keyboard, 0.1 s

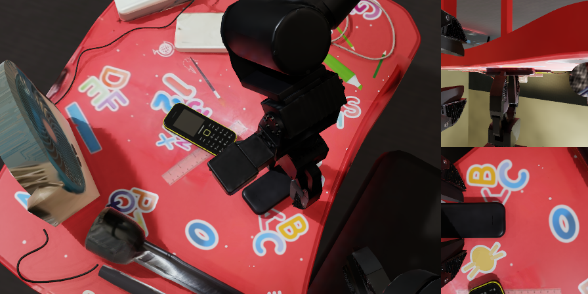R 93 969 358, -3 100 -3, -58 1 81, 51. L 194 975 241, -40 0 92, 0 -100 0, 41. Camera 985, 0 92 39, 100 0 0

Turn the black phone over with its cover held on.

R> a2 f1 s2 i1 l1 x4 L> x1
